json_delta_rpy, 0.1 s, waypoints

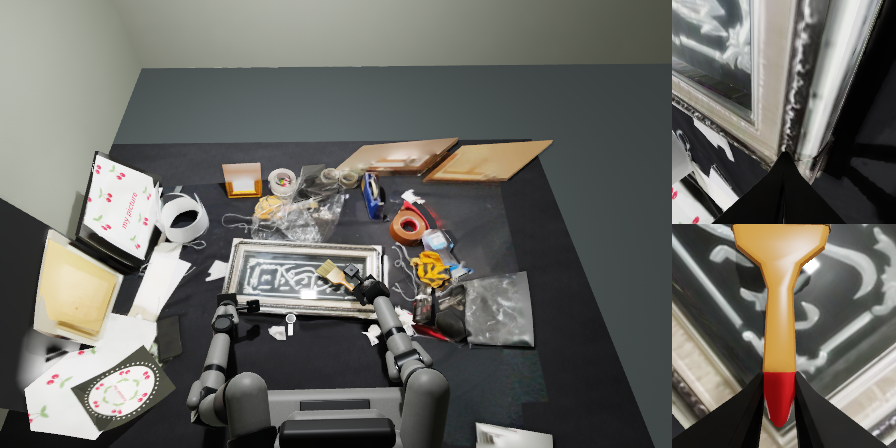R 553 -97 49, 28 31 -91, 72 -69 -1, 20. L 525 376 41, 55 15 -83, -83 -4 -56, 0. Camera -85 10 1462, 56 -2 -83, -3 -100 1

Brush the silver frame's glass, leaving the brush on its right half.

{"right": {"position": {"x": 9.5, "y": 9.6, "z": 0.4}, "rotation": {"roll": 1.2, "pitch": -1.3, "yaw": 0.4}, "grip": 0.00}, "left": {"position": {"x": -8.1, "y": -1.3, "z": -9.8}, "rotation": {"roll": -0.3, "pitch": 2.3, "yaw": -0.7}}}
